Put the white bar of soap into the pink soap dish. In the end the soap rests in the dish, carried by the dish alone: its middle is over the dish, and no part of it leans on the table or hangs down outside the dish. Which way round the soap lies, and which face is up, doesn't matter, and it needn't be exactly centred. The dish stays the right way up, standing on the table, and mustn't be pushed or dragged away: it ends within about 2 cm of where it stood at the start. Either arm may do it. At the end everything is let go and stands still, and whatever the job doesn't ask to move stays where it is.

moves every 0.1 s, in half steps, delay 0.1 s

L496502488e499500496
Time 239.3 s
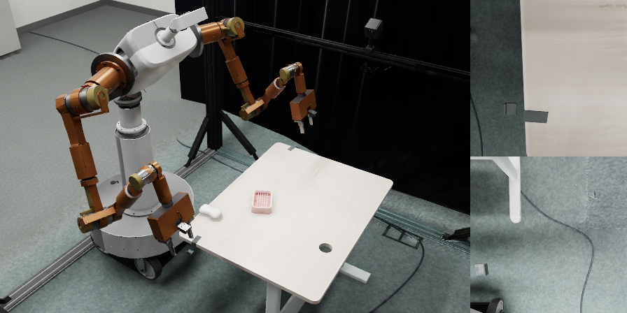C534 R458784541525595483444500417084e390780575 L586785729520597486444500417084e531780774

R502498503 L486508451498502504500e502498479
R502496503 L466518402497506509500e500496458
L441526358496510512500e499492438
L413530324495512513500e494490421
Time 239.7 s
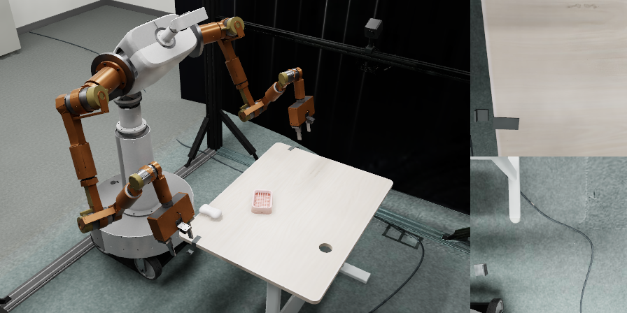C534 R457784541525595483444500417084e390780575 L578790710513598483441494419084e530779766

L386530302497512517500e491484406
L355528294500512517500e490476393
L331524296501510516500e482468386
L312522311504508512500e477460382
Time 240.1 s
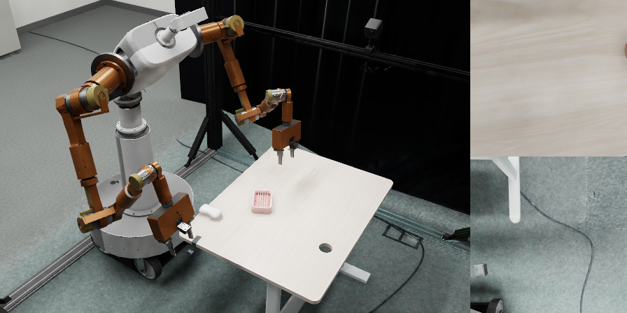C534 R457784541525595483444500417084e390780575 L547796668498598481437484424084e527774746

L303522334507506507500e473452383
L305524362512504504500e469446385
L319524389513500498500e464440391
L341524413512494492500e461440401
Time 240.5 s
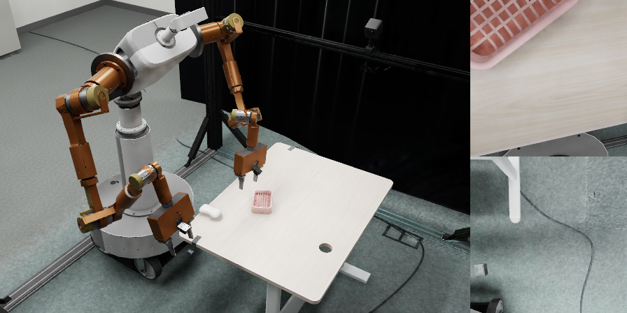C534 R457784541525595483444500417084e390780575 L510801640493599487436486424084e521766725

L367524434509490489500e460440413
L396524451507488485500e462442427
L423522463506488484500e465448439
L449516472503488486500e470456453
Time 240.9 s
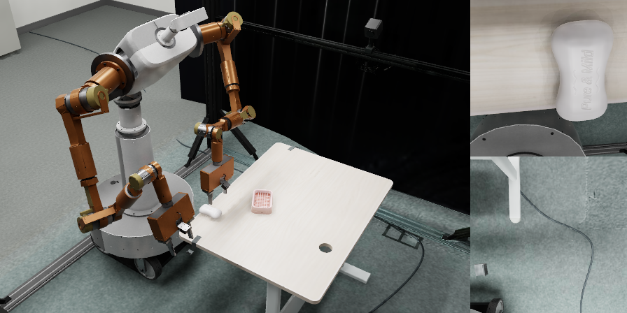C534 R457784541525595483444500417084e390780575 L482807627500600494441495419084e513755708

L471510479501490487500e480468468
L489506488500494490500e489480481
L504502495499496496500e498492494
L509502499
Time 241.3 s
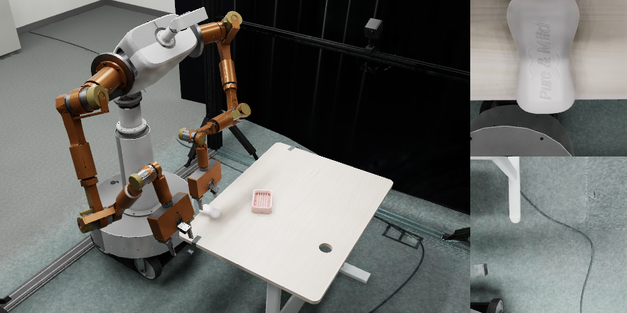C534 R457784541525595483444500417084e390780575 L475808624507600495445499416084e508749702

L512502499
L510500500
L510502500
L507502500
L504500499
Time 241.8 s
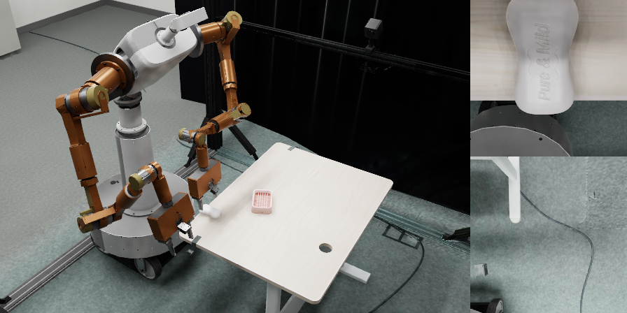C534 R457784541525595483444500417084e390780575 L475809624507600495446499416084e508749702

hold
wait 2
L504512499502500503494
L509522499506500508494
L509520499506500508500
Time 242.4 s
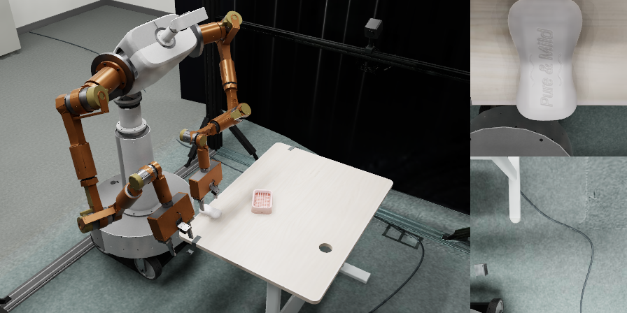C534 R457784541525595483444500417084e390780575 L476810624506600496446500416080e508748702

L509522499505500507490e520484491
L507526500505500507490e522482490
L509518499
L504518499501500502491
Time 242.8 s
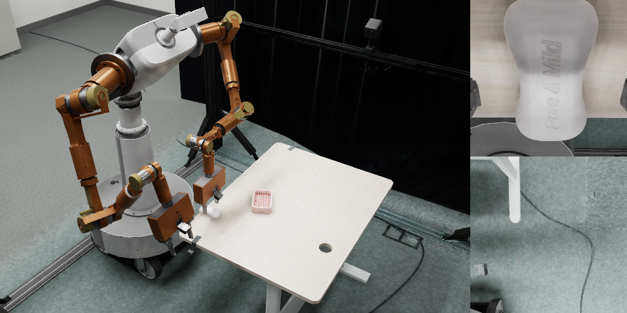C534 R457784541525595483444500417084e390780575 L478815623500600500447500415071e511747701

L502524499502500503492
L500524500501500502492e505490494
L500520500500500500493e510488493
L502512499500500500470
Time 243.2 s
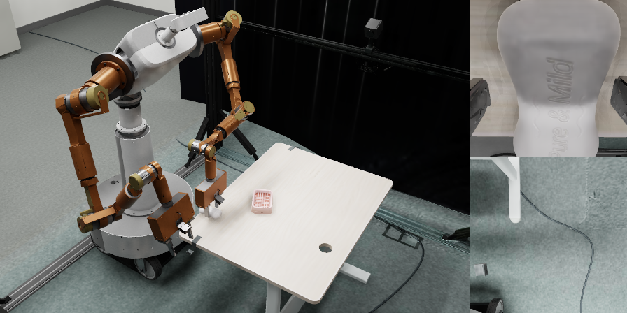C534 R457784541525595483444500417084e390780575 L478820623499600500446500416060e512746701

L502502499500500500472
L500500500500500500489
L500500500500500500491
L500500500500500500491
L500500500500500500491
L500484500500504500490
L500470500500506500490
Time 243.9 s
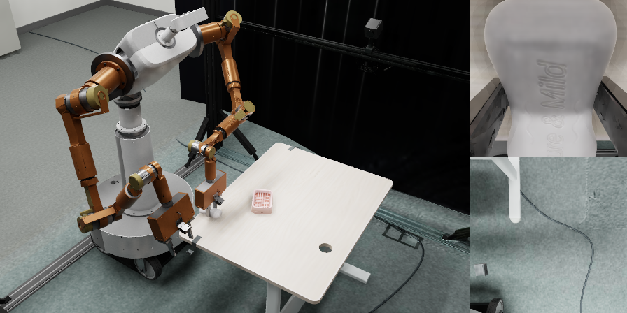C534 R457784541525595483444500417084e390780575 L478820623499600500446500416040e513745700

L508458502500520500490
L517452503500534500490e544468489
L531448506500538500490e556464490
L543446509499536498490
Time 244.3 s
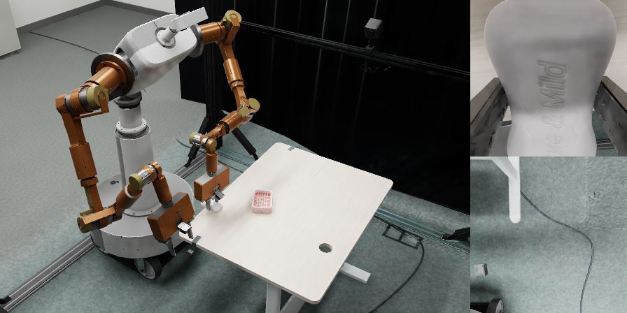C534 R457784541525595483444500417084e390780575 L480810624498600501429499430040e519741699

L528470505499520498490
L508492502
hold
hold
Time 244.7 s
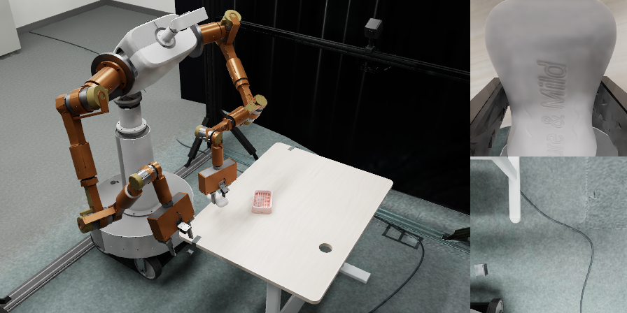C534 R457784541525595483444500417084e390780575 L485806625500600500423500436040e525738699

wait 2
L504500499500502500490e502496499
L519502499500510500490e514492500
L536502499499520498490e533484502
L556504500498528497490e551476506
L568506504498534497490e563470510
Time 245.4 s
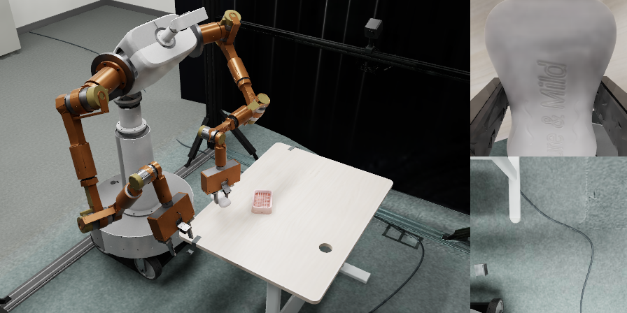C534 R457784541525595483444500417084e390780575 L491807625500600499415500448040e532735700

L581506508499540498490e571464514
L590506514499542498490e576460518
L596506519501542497490e576456523
L595506525502540499490e573452525
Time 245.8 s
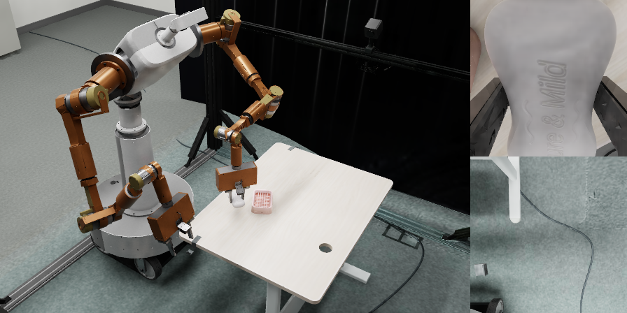C534 R457784541525595483444500417084e390780575 L506809627501600498404500473040e544729703

L591504527502538499490e571452529
L586502530502534499490e565456531
L576500530501530502490e556460529
L563500527501524502490e547464526
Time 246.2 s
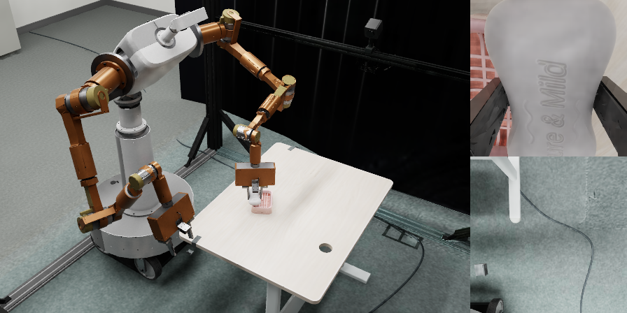C534 R457784541525595483444500417084e390780575 L523810633500600499400500501040e558720708

L546500522501516502490e534474521
L528500512501510502490e519484514
L511500505e508494504
hold
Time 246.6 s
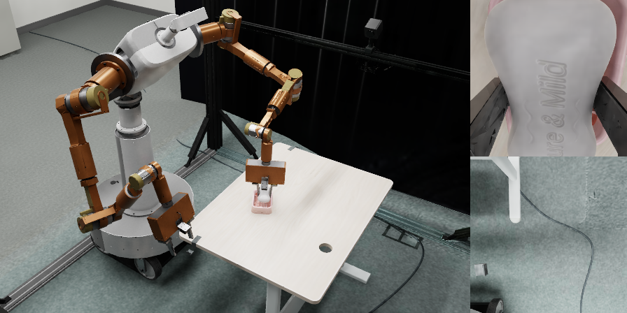C534 R457784541525595483444500417084e390780575 L532810637499600500401499512040e564715712

hold
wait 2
L498504504
L496508508
L494512509
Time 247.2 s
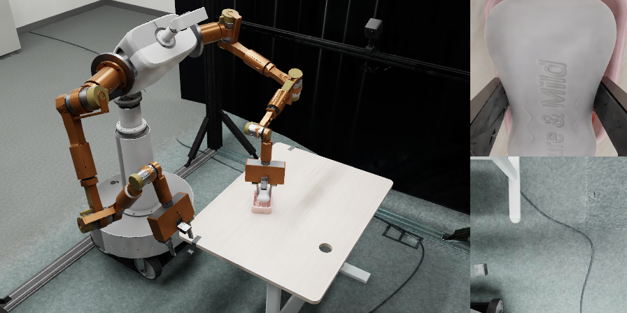C534 R457784541525595483444500417084e390780575 L531810637499600500401499513040e564716712

L495518506
L497522502
L498524501
L501518502
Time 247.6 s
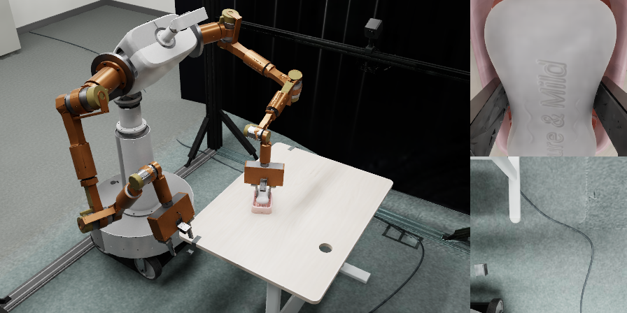C534 R457784541525595483444500417084e390780575 L530814638499600500401499512040e564717712

L498512501
L500506500500500500514
L500502500500500500506
hold
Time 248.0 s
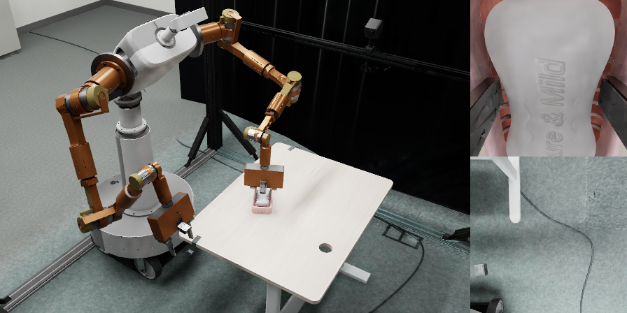C534 R457784541525595483444500417084e390780575 L530816639499600500401499512048e563719713

hold
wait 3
L500490500
L500480500
L498466501
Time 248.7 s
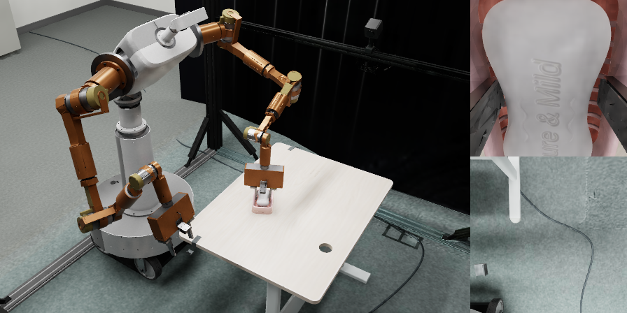C534 R457784541525595483444500417084e390780575 L530815638499600500401499513046e564717713

L500452500
L502430499491500501525
L501414497484500501525
L503418498477500501521
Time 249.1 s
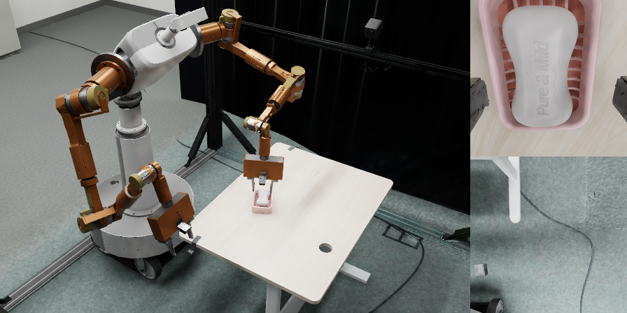C534 R457784541525595483444500417084e390780575 L529803639498600496401499513067e568713715

L503426498473500504513
L504458499484498501500
L503490501
hold
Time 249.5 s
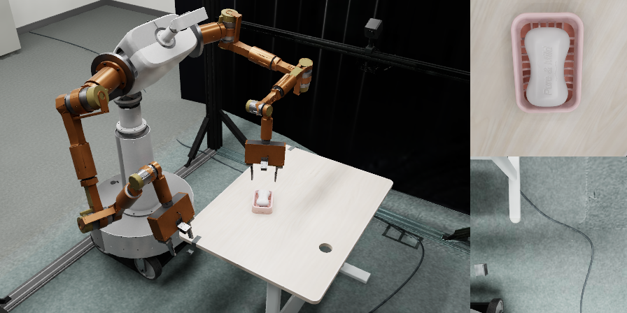C534 R457784541525595483444500417084e390780575 L531791638498598482401500512084e576708723

hold
hold
hold
hold
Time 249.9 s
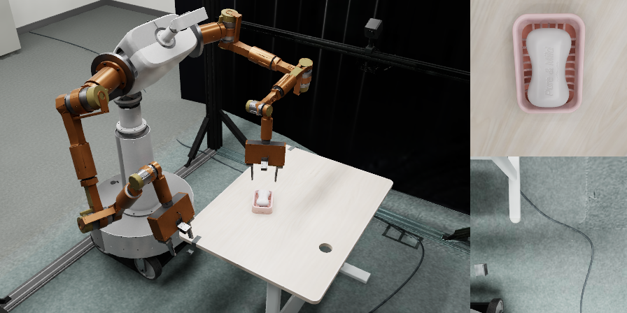C534 R457784541525595483444500417084e390780575 L531791638498598482401500512084e576708723

hold
hold
hold
hold
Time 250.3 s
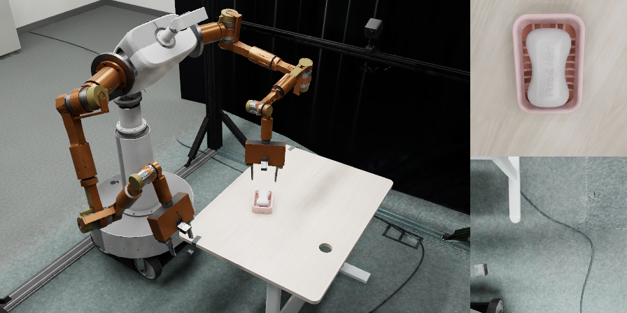C534 R457784541525595483444500417084e390780575 L531791638498598482401500512084e576708722

hold
hold
hold
hold
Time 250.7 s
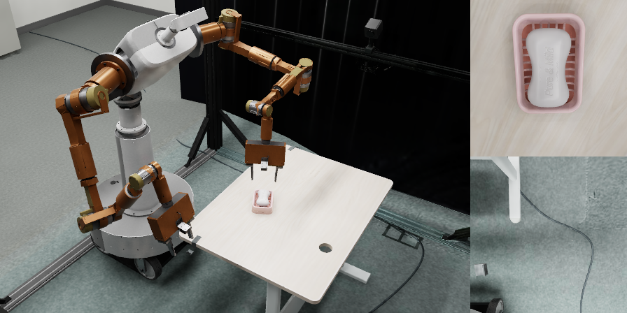C534 R457784541525595483444500417084e390780575 L531791638498598482401500512084e576708722

done
